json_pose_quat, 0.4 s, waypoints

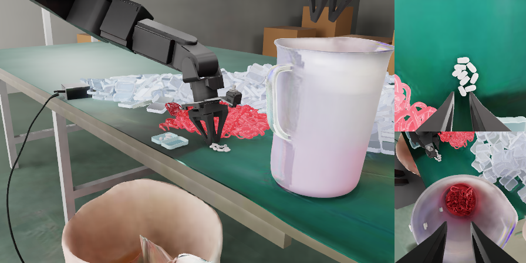R 451 -318 300, 9 24 -97, 94 -34 0, 33. L 419 -78 15, 1 -26 -96, -100 -1 0, 21. Camera -161 -726 337, 60 73 -33, 77 -63 1
{"right": {"position": [0.451, -0.318, 0.300], "rotation": [0.073, -0.812, -0.570, -0.104], "gripper": 0.033}, "left": {"position": [0.419, -0.078, 0.015], "rotation": [0.093, 0.702, -0.699, 0.096], "gripper": 0.021}}

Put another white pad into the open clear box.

{"right": {"position": [0.451, -0.317, 0.299], "gripper": 0.034}, "left": {"position": [0.417, -0.078, 0.014], "rotation": [0.094, 0.701, -0.701, 0.095], "gripper": 0.003}}
